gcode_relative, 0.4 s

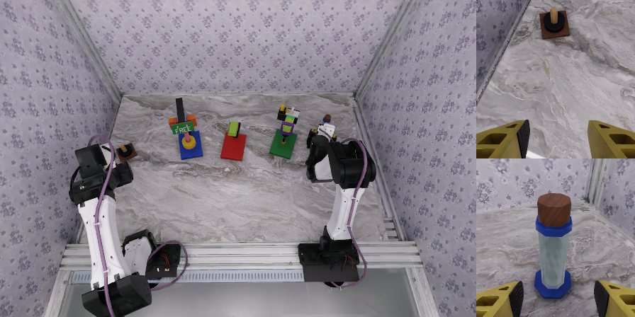R 473 -354 63, 89 -39 -24, -39 -92 4, 51. L 214 389 210, 57 22 -79, 36 -93 0, 43. Camera -169 -1 957, 50 0 -86, 0 -100 -1

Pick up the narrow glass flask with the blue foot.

T1 G91 G1 X11.5 Y-3.6 Z0.6 A0.8 B-0.8 C-0.1 S50.7
T2 G91 G1 X0.0 Y0.0 Z0.0 A0.0 B0.0 C0.0 S42.3
